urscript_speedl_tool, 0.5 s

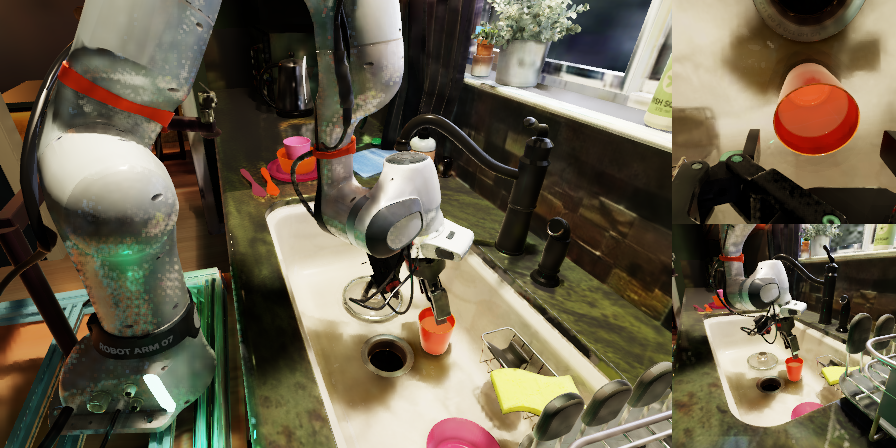R 201 554 573, 26 97 2, -13 1 99, 88. Camera 454, 0 52 85, 100 0 0

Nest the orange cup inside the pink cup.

speedl(in_tool([-0.003, 0.006, 0.057, -0.02, -0.03, -0.01]), a=5)
rq_move(0)
